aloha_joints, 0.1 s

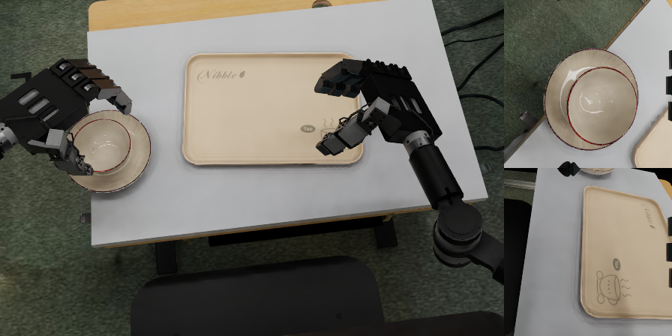R joints 96 -65 -122 -76 110 -35 -51, 425 -168 178, -22 57 -79, -76 40 51, 114, tips -111 -40 144, -161 -173 131, -136 -195 131, -109 -214 122. L joints -84 -79 -134 71 -90 -72 -74, 467 278 137, -18 2 -98, 97 -16 -18, 114, tips -112 41 144, -161 175 130, -136 196 130, -110 216 121. Camera -4 31 1157, 36 -4 -93, -12 -99 0
[-1.464, -1.371, -2.336, 1.246, -1.578, -1.251, -1.295, 1.00, -0.112, 0.041, 0.144, -0.161, 0.175, 0.130, -0.136, 0.196, 0.130, -0.110, 0.216, 0.121, 1.672, -1.131, -2.131, -1.323, 1.914, -0.603, -0.884, 1.00, -0.111, -0.040, 0.144, -0.161, -0.173, 0.131, -0.136, -0.195, 0.131, -0.109, -0.214, 0.122]

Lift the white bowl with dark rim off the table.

[-1.482, -1.369, -2.331, 1.147, -1.596, -1.237, -1.204, 1.00, -0.112, 0.041, 0.144, -0.161, 0.175, 0.130, -0.135, 0.196, 0.130, -0.110, 0.216, 0.121, 1.672, -1.131, -2.131, -1.323, 1.914, -0.603, -0.884, 1.00, -0.112, -0.040, 0.144, -0.161, -0.173, 0.131, -0.136, -0.195, 0.131, -0.109, -0.214, 0.123]
